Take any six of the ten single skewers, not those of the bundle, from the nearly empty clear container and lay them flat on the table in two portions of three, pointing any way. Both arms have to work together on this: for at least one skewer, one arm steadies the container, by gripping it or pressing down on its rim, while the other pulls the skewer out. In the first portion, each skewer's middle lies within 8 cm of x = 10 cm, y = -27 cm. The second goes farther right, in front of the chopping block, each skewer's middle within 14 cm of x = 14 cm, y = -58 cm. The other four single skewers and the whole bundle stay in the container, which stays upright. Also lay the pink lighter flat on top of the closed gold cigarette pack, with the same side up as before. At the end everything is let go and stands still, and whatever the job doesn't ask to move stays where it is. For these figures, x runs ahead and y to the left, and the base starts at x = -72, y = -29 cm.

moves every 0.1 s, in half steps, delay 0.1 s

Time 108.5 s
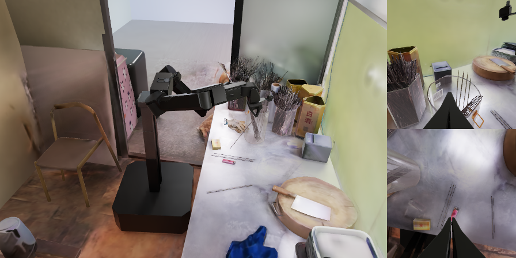C535 R589727608523597498508496400002e505673581 L590726674580503440440501420000e516782742

R487550423499502514499 L436466510494492492500e488514497
R490544434499504512499 L448468499494498494500e496506498
R488542439499504512499 L450468505498496492500
R488540439499498512499 L451470517496492494500
R485552423499500514499 L439470516496492494500
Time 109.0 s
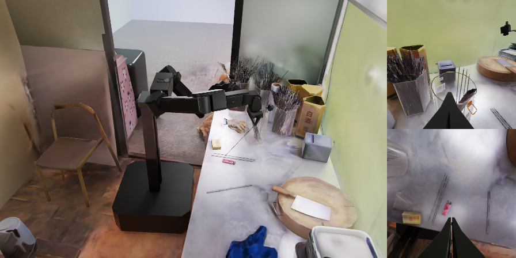C535 R587736598513599498512497401002e506677578 L581724678585504447447501415000e514784742

R488546433499506510499 L454472509496496492500
R488542435499506510499 L462470498494500492500
R486540439499500512499 L468478502496498494500
R483552423497502516499 L464478502496498494500e500502496
R484544433497504512499 L470478500496500494500e502498500
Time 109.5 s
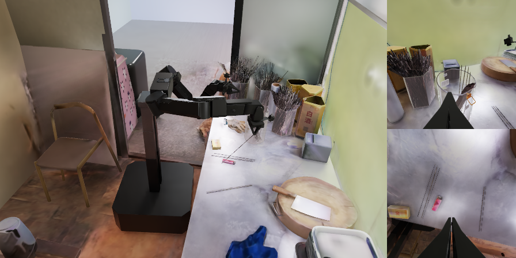C535 R585745587502600498516498401002e507683575 L574722681588503453453501412000e512787741

R486540435499504510499e499536480 L480478497496502494500
R484542435499500512499 L488480499496502494500
R483554427501502514499 L490480499496502494500
R486538439499504510499 L490482499
R488534439499506510499 L490482499
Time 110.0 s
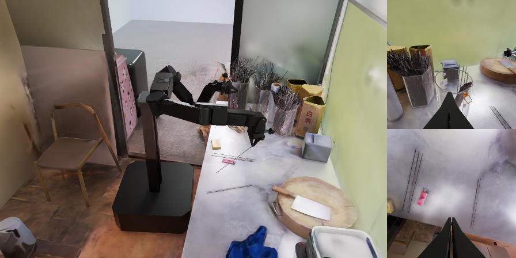C535 R582756575491600497518499402002e509690574 L572722681588502453453500412000e512787741

R484540435499500512499 L492486500
R481556425497502516499 L496490502e508492507
R485542447497504512499 L498492502e509492509
R493538454493502510499 L498496496
R493546458497498510499 L498494500
